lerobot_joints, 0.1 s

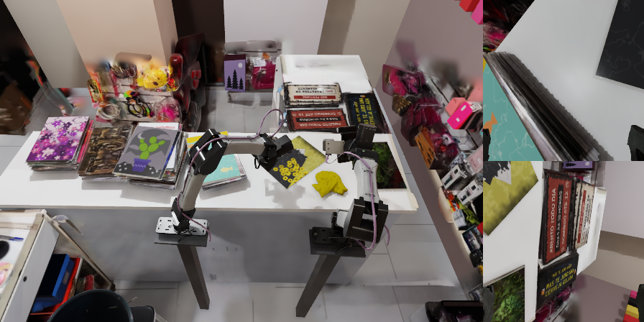R joints -10 53 46 -27 -21 -103, 310 -303 261, 83 21 -52, 50 13 86, 90. L joints -58 114 87 -50 -43 -17, 321 19 137, 66 22 -72, -36 -74 -56, 89. Camera -588 28 1178, 64 5 -77, 7 -100 0
{"right_j1.pos": -9.6, "right_j2.pos": 52.8, "right_j3.pos": 46.5, "right_j4.pos": -26.9, "right_j5.pos": -20.5, "right_j6.pos": -102.8, "right_grip.pos": 100, "left_j1.pos": -57.6, "left_j2.pos": 114.3, "left_j3.pos": 87.4, "left_j4.pos": -50.2, "left_j5.pos": -42.6, "left_j6.pos": -17.0, "left_grip.pos": 99}

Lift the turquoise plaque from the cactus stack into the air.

{"right_j1.pos": -9.6, "right_j2.pos": 52.8, "right_j3.pos": 46.5, "right_j4.pos": -26.9, "right_j5.pos": -20.5, "right_j6.pos": -102.8, "right_grip.pos": 100, "left_j1.pos": -51.7, "left_j2.pos": 120.3, "left_j3.pos": 93.2, "left_j4.pos": -70.5, "left_j5.pos": -39.5, "left_j6.pos": -42.5, "left_grip.pos": 100}
